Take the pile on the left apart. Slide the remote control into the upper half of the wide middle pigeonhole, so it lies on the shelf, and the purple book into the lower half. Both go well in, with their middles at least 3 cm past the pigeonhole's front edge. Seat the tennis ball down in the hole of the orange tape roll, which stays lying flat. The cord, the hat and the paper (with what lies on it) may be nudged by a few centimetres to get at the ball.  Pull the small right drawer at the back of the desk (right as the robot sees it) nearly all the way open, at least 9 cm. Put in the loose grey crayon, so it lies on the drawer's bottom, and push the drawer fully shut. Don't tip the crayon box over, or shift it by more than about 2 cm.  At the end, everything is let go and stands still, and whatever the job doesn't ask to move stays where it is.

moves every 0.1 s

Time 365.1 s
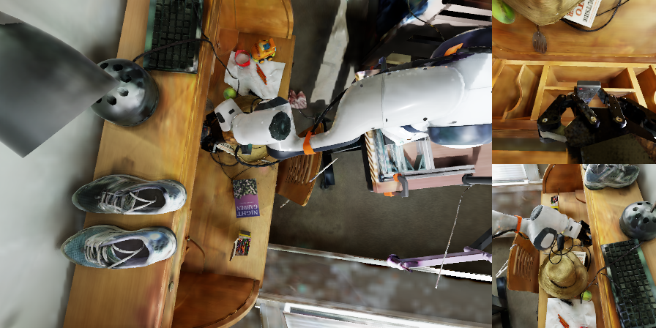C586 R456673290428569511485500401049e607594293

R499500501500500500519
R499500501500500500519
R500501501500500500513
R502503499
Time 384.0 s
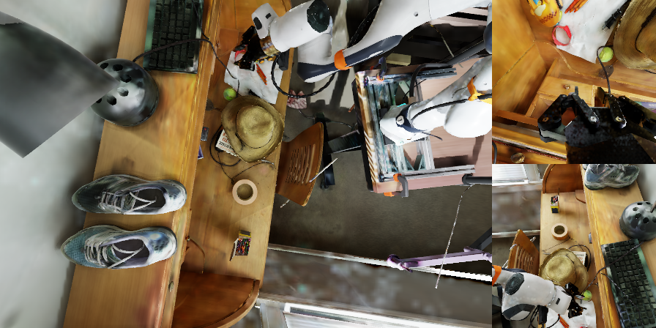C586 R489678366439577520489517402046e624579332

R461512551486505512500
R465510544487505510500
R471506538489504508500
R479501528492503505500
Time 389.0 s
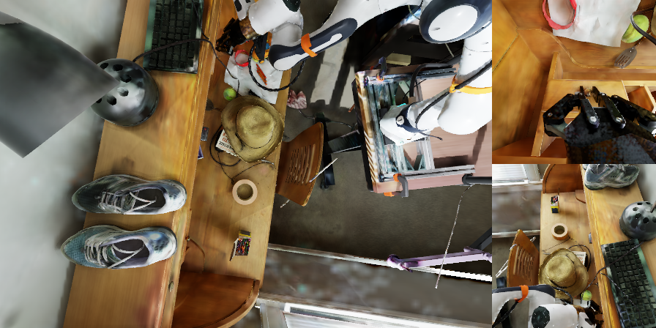C586 R471689382433573513482500402023e614600350

R534500496
R549500494
R562500492
R569500491
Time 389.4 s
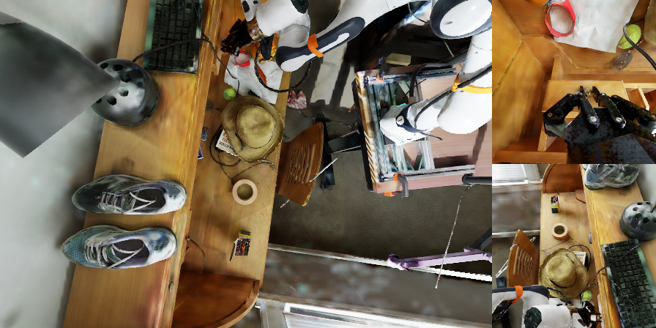C586 R478689381433573512481500402023e617596350

R566500491
R560500492
R548500494
R538499495
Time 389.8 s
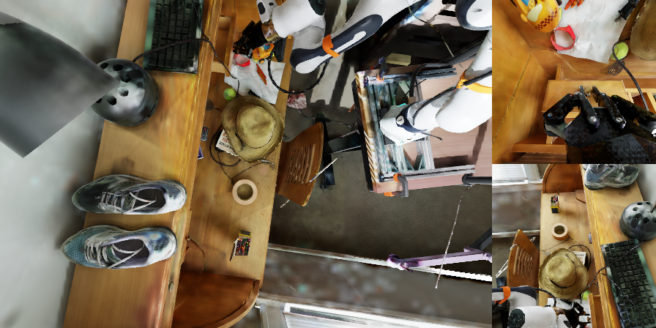C586 R489689380433573512481499402023e623589349

R529499497
R522499497
R518499498
R516499498
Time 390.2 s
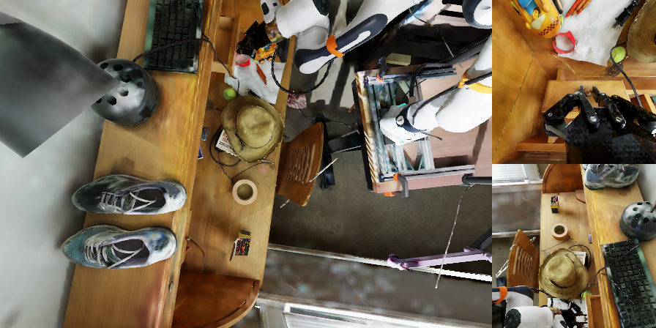C586 R492689379433574512481499402023e625587349

R515499498
R515499498
R514499499
R510499499
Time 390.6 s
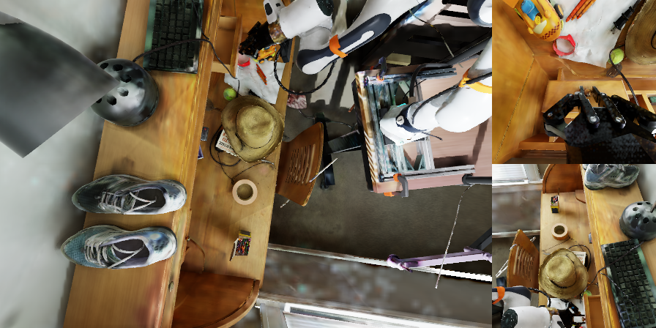C586 R495689379433574512481499402023e626586348

R506499500
R502499500
hold
R498499501
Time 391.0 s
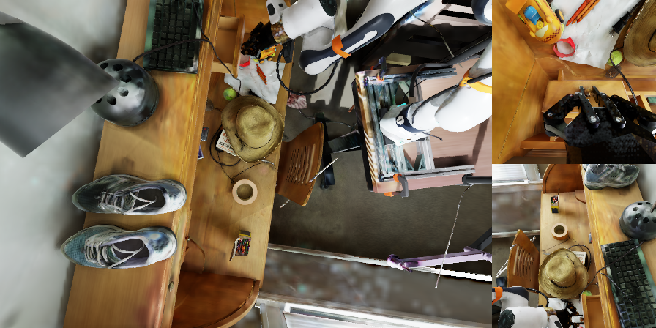C586 R496689379433574512481499402023e627585348

R497499501
R497499501
R497499501
R497499501
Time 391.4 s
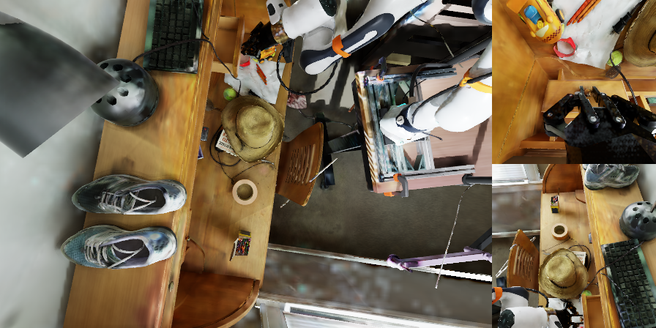C586 R496689379433574512481500402023e627585348

R497499501
R497499501
R497499501
R497499501501499500523
R497499501501499500523
R497499501500499500523
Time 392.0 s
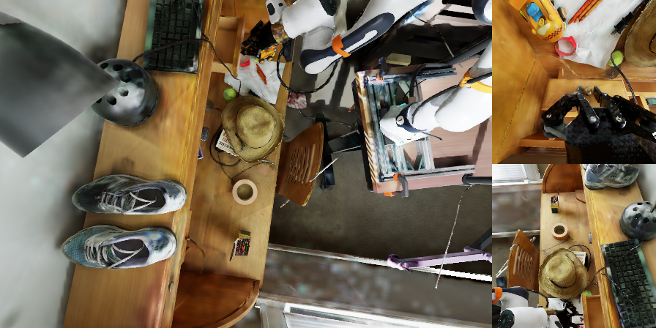C586 R496688379433573513483501402034e627585348

R498501500499501500516
R499503496498501500508
R499505494
R499505494
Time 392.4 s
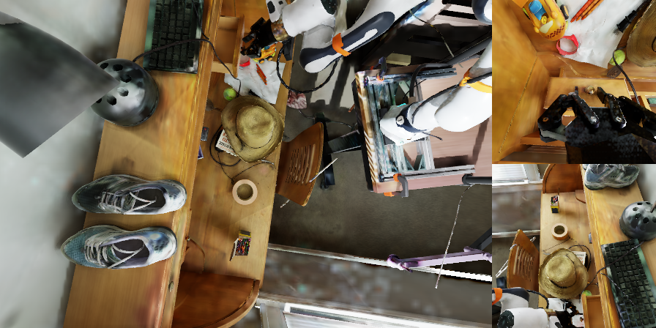C586 R496687380433573513483502402046e627585349

R499504495
R499503496
R499501497
R500500499
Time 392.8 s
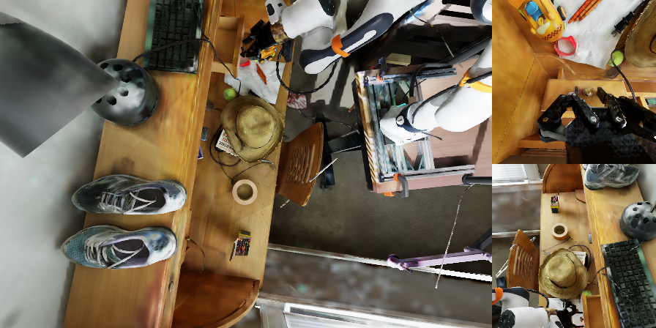C586 R496689379433573512483501401047e627585349

hold
R507494499
R515488498
R526481493
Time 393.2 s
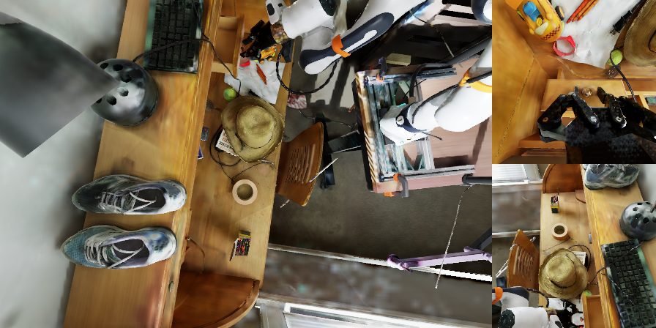C586 R496688378433573512482499402047e628584349

R538476489500499499500
R542483474502498497500
R541493461503496495500
R542504442504494493500
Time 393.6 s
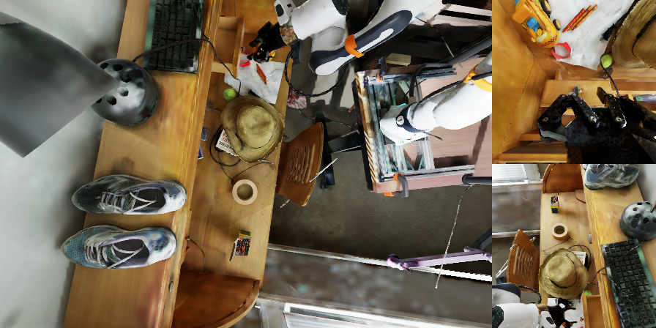C586 R503685371434575510485499401047e633579345

R542508428505494492500
R545509422505493492481
R548505421505493492481
R550502423504493493484
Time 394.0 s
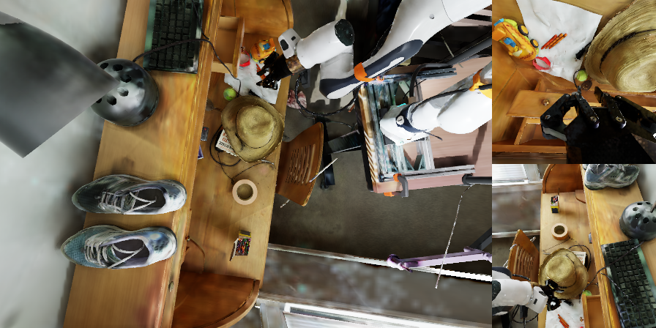C586 R512691345441581505495503400031e633573332

R553501427504493493494
R552504427503492494500
R551505427503491494500
R546509426501490495500
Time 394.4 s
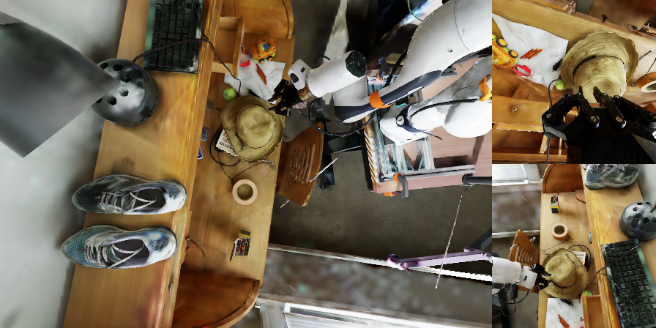C586 R524695320447585500505504400028e637568319

R542511425500489495500
R533516425499488496500
R526521426499488497500
R514525430499489499500
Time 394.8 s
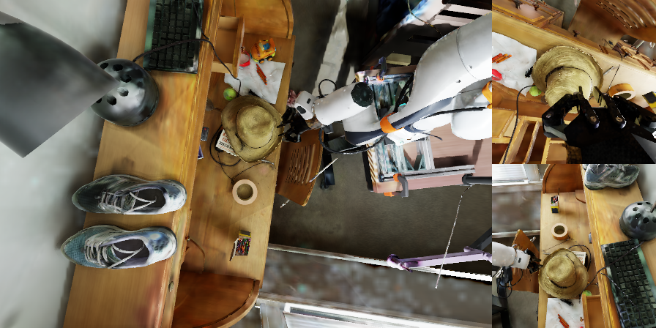C586 R534700294453588493517501401028e637567311

R503529434499488501500
R492532443499489503500
R483534452500491504500
R481529466501493504500
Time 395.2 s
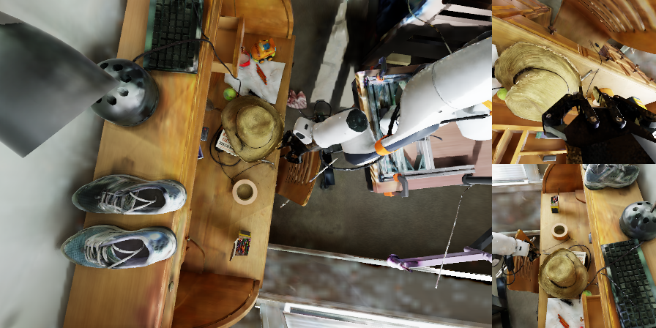C586 R535709275454588486526498403028e630571304

R483523474502494504500
R487514485502495503500
R490507492502496503500
R492502499502497503500
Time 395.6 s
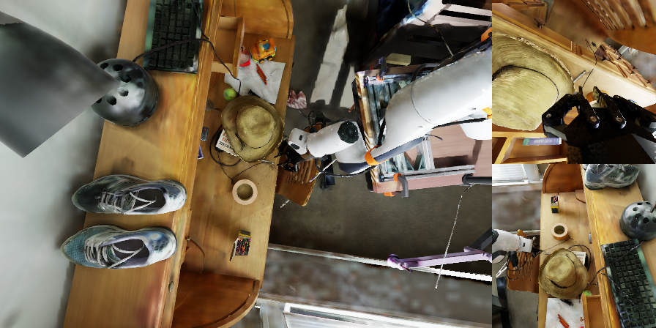C586 R533714268455588484529498404028e624575300

R493499503502498503500
R494499505502498503500
R495499505502498503500
R496499505502498503500
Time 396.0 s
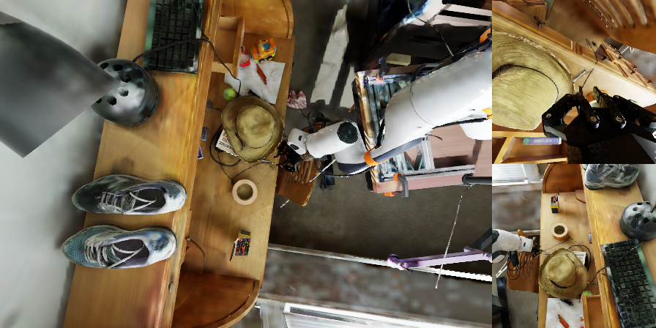C586 R532714268455588484529498404028e624576299

R496499504502498503500
R497499503502498503500
R498500501
hold
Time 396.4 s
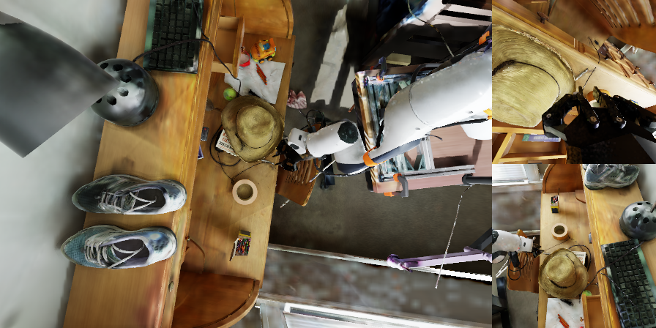C586 R531713269453587485530500405028e623576299

hold
hold
hold
hold
R500500500501505495500
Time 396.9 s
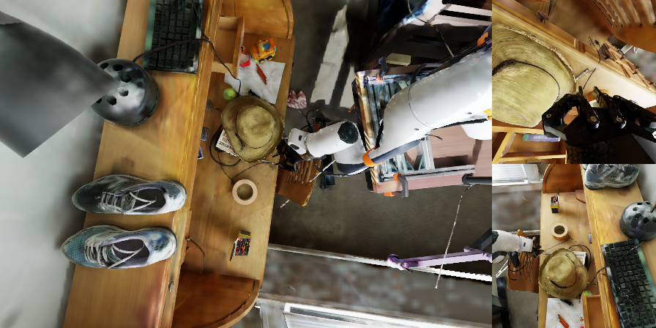C586 R531714269452587486530501405028e623576297

R498501499502509490500
R497502495504514483500
R496501491506518478500
R494499488506523474500
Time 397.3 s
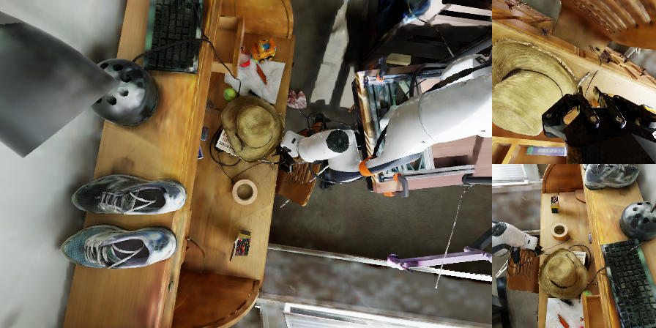C586 R530715269465594496518502402028e626576290

R493500488507527471500
R491504493508528472500
R489509498509527473500
R489521502508521481500
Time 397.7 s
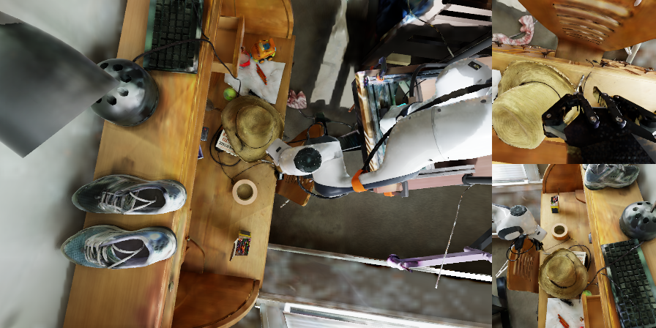C586 R529714265492600506496505400028e626579282

R491531503506515487500
R494538504505510492500
R497540505503507494500
R499535505502505496500
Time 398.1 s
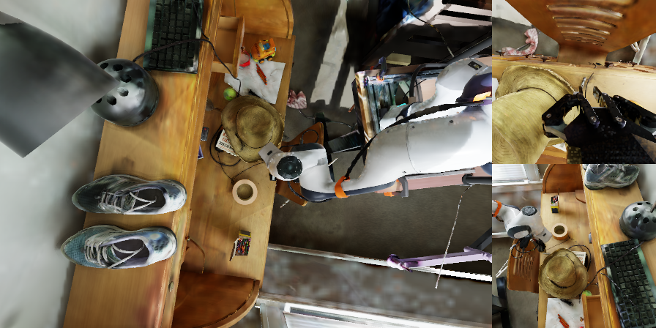C586 R527724266499599510489510401028e620587276

R499530504501505497500
R498521502500504498500
R497515501500504499500
R497508501499504499500
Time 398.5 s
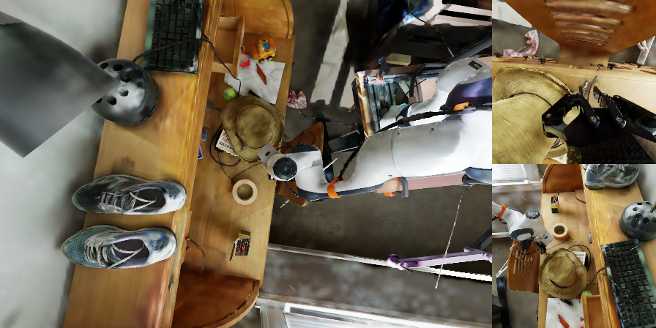C586 R527730266501599512489512401028e617591275

R498505500499504499500
R499503500499504499500
R500503501499503499500
R500503501499503499500
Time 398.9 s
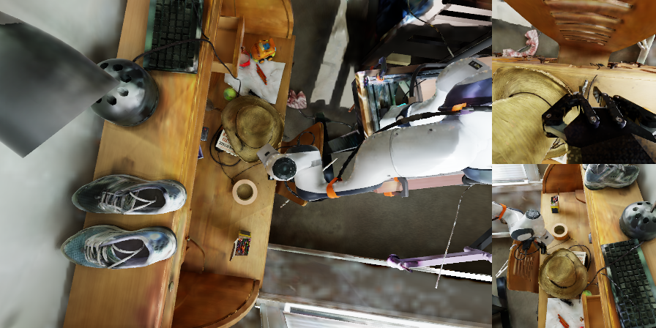C586 R527730266501599511489511401028e617591275

R501503501499503499500
R500502501500503499500
hold
hold
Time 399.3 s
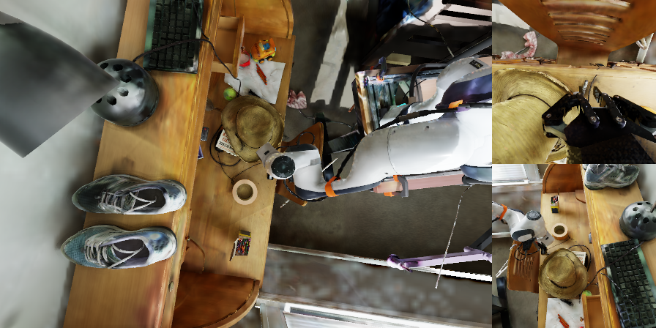C586 R526731266501599510486510402028e616592276

hold
hold
R501500502
R501500502
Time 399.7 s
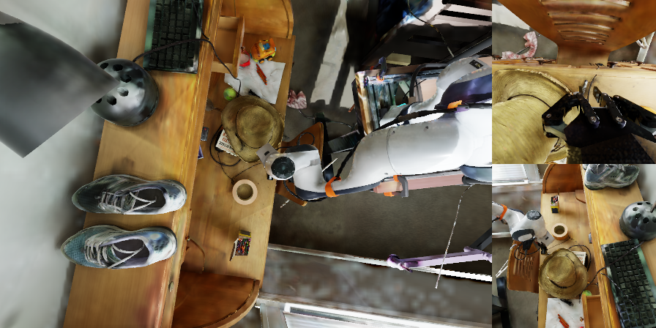C586 R526731266501599511486511402028e616592276

R502500501
R502499501
hold
hold
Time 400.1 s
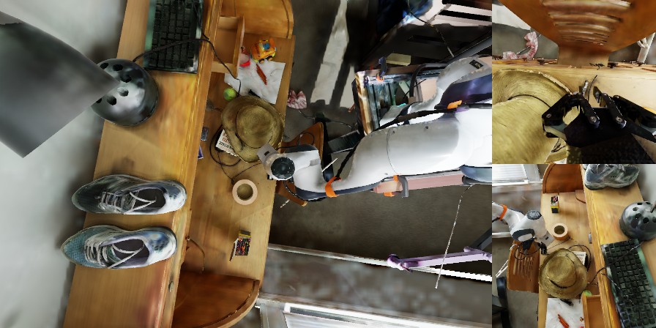C586 R527731266502599511486511402028e616592276

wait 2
R500503501
R500506500
R500509500499500500500
R499512499498500500500
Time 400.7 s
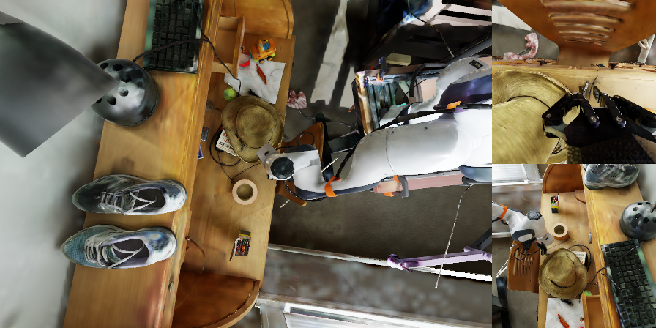C586 R527732267502599511486512402028e615592276

R497510494491497501500
R495508490485495502500
R492505488481491503500
R491500490480489504500
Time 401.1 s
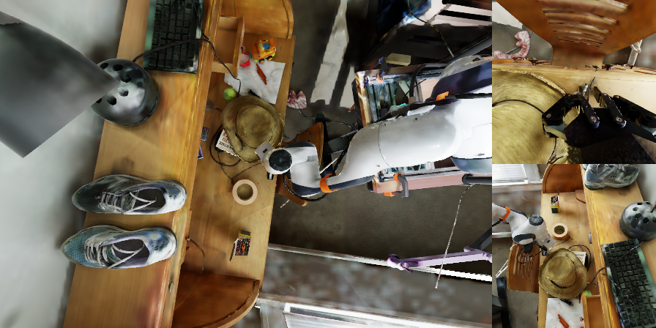C586 R526734265503600500490500401029e613593281

R491498490480488504500
R492497489480487504500
R492498488481487503500
R492498488481487503500
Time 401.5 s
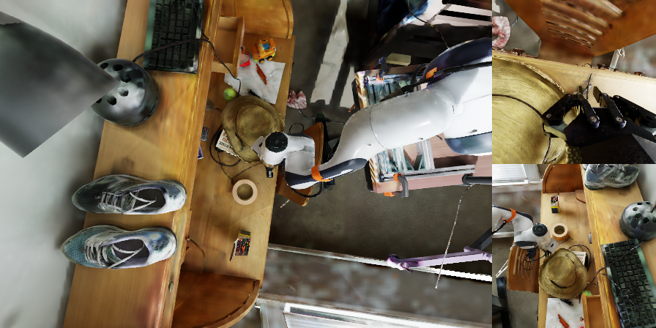C586 R524733262503598481501481402029e609592290

R492498489482488502500
R492498489483490501500
R493500491486492501500
R494502491489494501500
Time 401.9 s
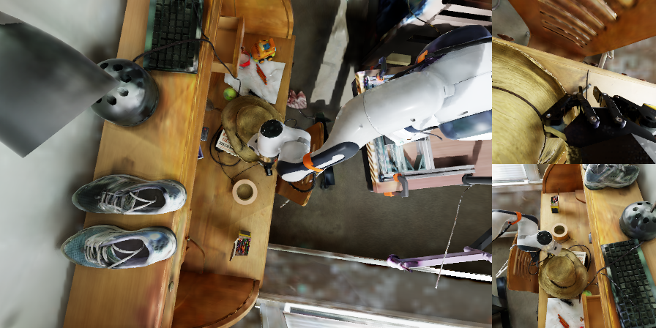C586 R522732260505594468509467406029e607593297

R496503493493496501500
R498504493495497501500
R499504494497498501500
R500505495497498502500
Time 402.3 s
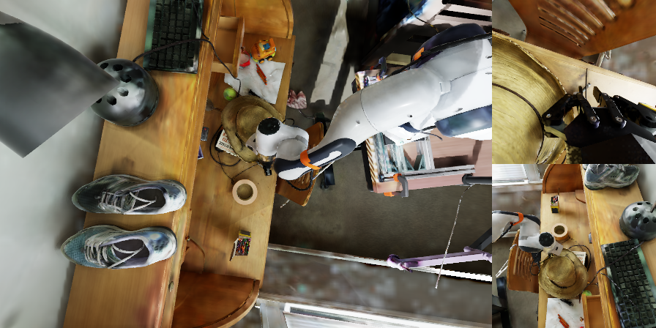C586 R522731259506593465511465407029e606594298

R500505497498498501500
R500505498498499501500
R500505499
R500505499
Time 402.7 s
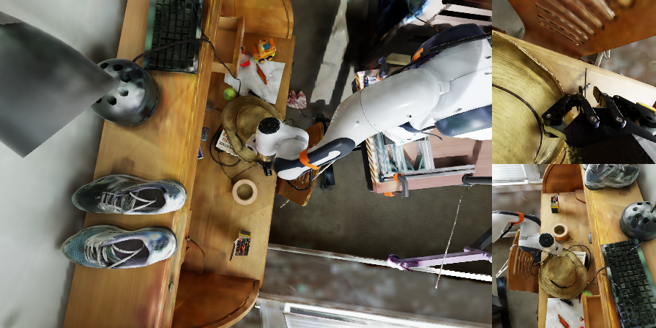C586 R522731259506593463512463408029e606594298

R500505499
R500505500
R500505500
R500504500
R500504500
R500504500
R500504500
R500502500
R500499500
R500496504504501501500
R500493508508503501500
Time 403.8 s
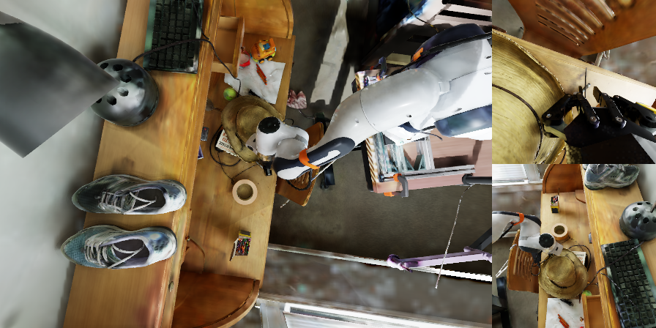C586 R522731259506593463512463408029e606594298

R501486513515509502500
R502479518521514504500
R505468519525522504500
R510458517526528504500
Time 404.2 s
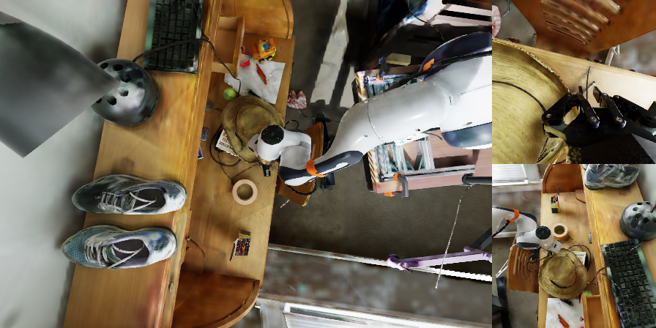C586 R521730262502598480501480402029e609592291

R512451512523535503500
R514448509519540502500
R513458502515542505500
R514468497513542507500
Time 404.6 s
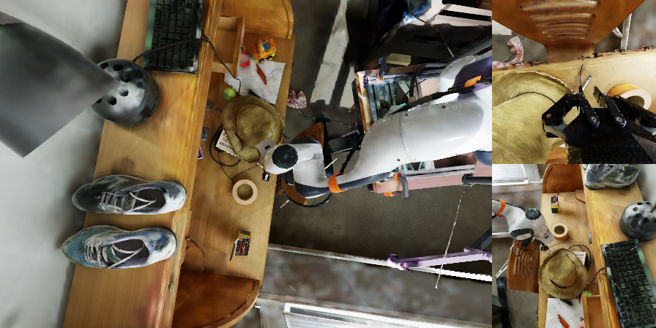C586 R522720262496600499466498406029e619586281

R514479491512541510500
R512486486512541513500
R508491484515538518494
R503495483518535522494
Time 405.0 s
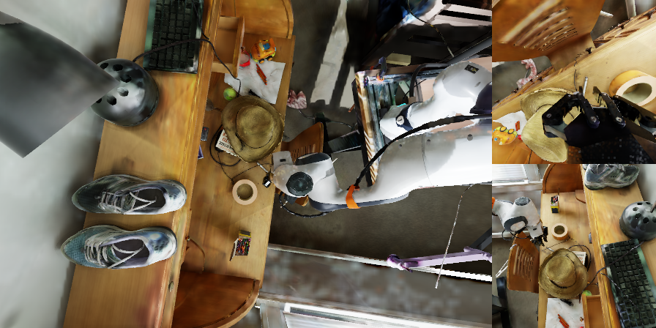C586 R525717257489598516433505426025e627586270

R498502486524523525495
R494506489529512526500
R490506493528505523500
R487503496524501520500
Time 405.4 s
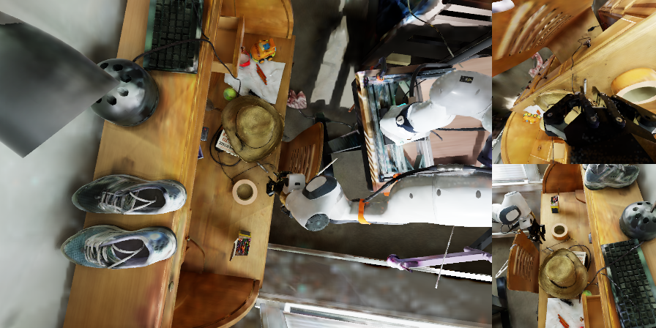C586 R527721252473587542424508436022e636595252

R486497501517501515500
R486492504512502511500
R489488505507502508500
R492485504504503505500
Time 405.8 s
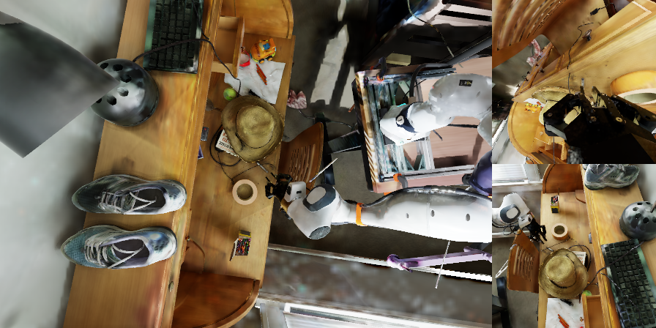C586 R525723252466579552424509436022e640604244

R495485503502503504500
R497485502501503504500
R499486501501503503500
R501489501501502502500
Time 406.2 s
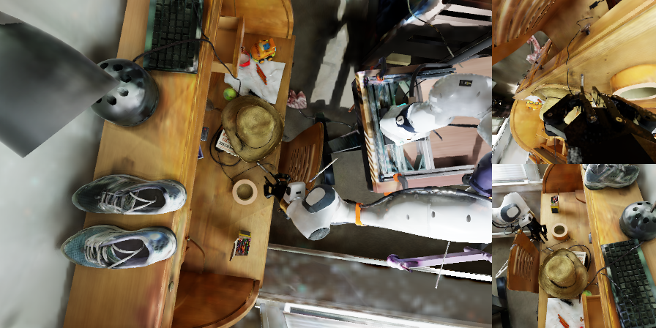C586 R523721252464577554423508437022e640604244

R503493500
R503496499
R503498500
R503499500
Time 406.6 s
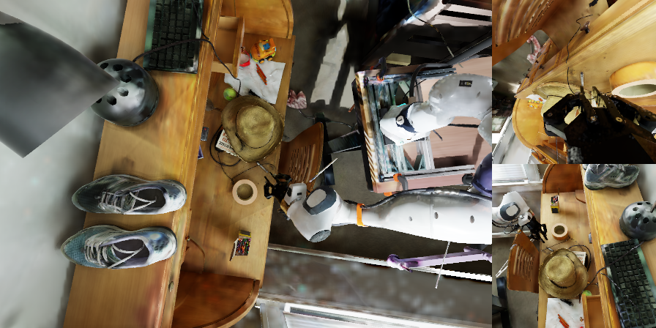C586 R523719252464576554422508438022e641603244

R503500501
R503501501
R503501501
R502502501
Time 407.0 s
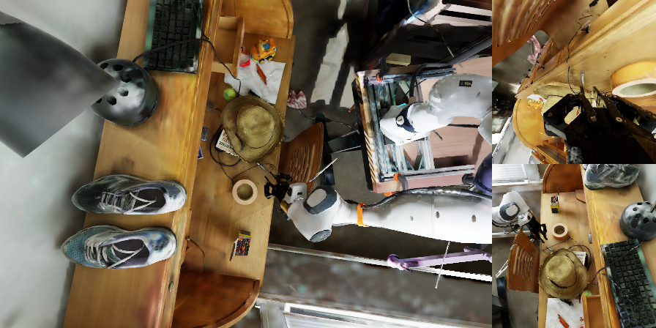C586 R523719253464576554422508438022e641603244

R501502500
R501502499
R500502498
R500501498
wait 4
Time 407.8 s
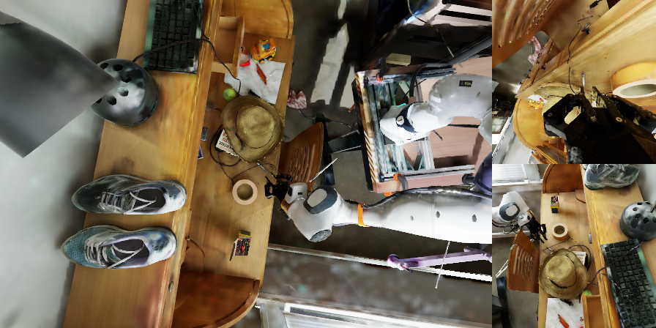C586 R524719252465576554422508438022e641603244

R497507504
R494514509
R490523515
R485530520
R483530519
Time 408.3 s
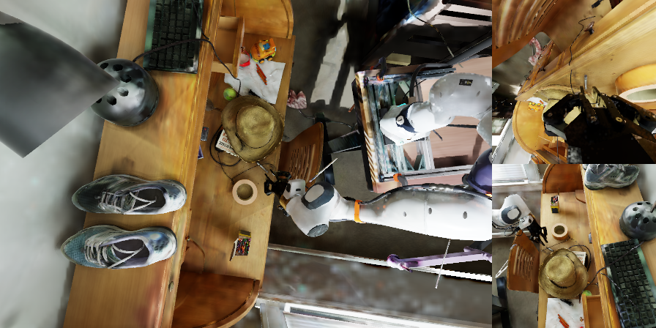C586 R524724256466577554422508439022e639604245

R483528517
R484524513
R485520509
R486516506
